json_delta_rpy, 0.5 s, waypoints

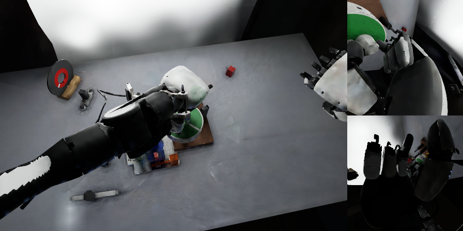R 421 -340 219, 19 19 -96, -82 -51 -26, 35, tips 43 104 69, 46 44 74, 27 74 4, 40 74 -9, 51 73 -27. L 451 -41 139, -34 -37 -86, 74 -68 -1, 27, tips 35 -99 70, 35 -45 71, 12 -75 5, 24 -77 -10, 38 -77 -26. Camera 224 18 640, 42 -7 -90, -16 -99 0

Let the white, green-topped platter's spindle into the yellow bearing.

{"right": {"grip": 0.42, "thumb": {"thumb_x": 0.0, "thumb_y": -0.4, "thumb_z": 0.0}, "index": {"index_x": 0.0, "index_y": 0.6, "index_z": -0.2}}, "left": {"position": {"x": -1.1, "y": 0.2, "z": -7.4}, "rotation": {"roll": 0.0, "pitch": 0.0, "yaw": -0.1}, "grip": 0.00, "thumb": {"thumb_x": 0.0, "thumb_y": -0.1, "thumb_z": 0.0}, "index": {"index_x": 0.0, "index_y": -0.1, "index_z": 0.0}}}
